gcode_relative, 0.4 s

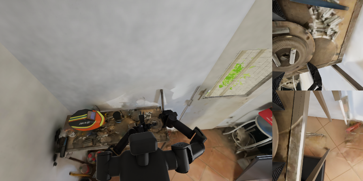R 415 -274 -13, -2 15 -99, -99 -12 0, 103. L 405 -165 27, 44 -56 -70, -17 -82 55, 103. Camera -84 25 1250, 63 -4 -78, -9 -100 -3

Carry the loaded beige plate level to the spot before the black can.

T1 G91 G1 X1.6 Y10.2 Z4.2 A0.9 B0.1 C0.6 S103.0
T2 G91 G1 X-1.5 Y-9.0 Z12.1 A-1.7 B-0.3 C-0.7 S103.0
